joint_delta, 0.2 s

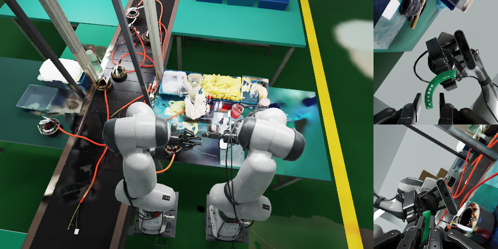R joints -11 19 -9 -144 72 82 -104, 370 -50 202, 0 100 0, 48 0 -88, 13. L joints -8 14 16 -154 -82 84 41, 328 -25 207, -1 -100 0, 60 0 80, 30. Camera -127 22 1278, 46 3 -89, 7 -100 1

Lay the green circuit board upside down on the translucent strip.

R500500500500500500500487 L495492498490492508502499
